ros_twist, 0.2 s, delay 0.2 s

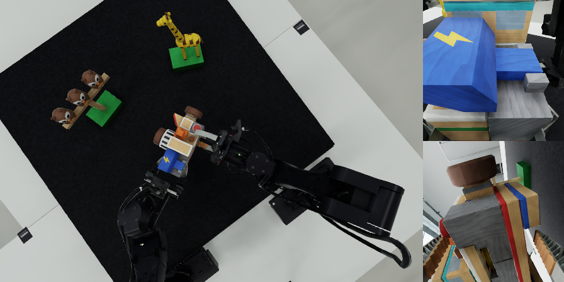R 346 -44 180, 85 52 -7, -19 18 -96, 90. L 329 57 176, 48 -82 -31, -87 -50 -1, 62. Camera 294 -49 833, 5 -3 -100, -57 -82 0

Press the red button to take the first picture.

right_twist: {linear: {x: -0.002, y: 0.001, z: -0.002}, angular: {x: 0.00, y: 0.00, z: 0.00}}
right_gripper: {position: 0.090}
left_twist: {linear: {x: 0.000, y: 0.000, z: 0.000}, angular: {x: 0.00, y: 0.00, z: 0.00}}
left_gripper: {position: 0.041}
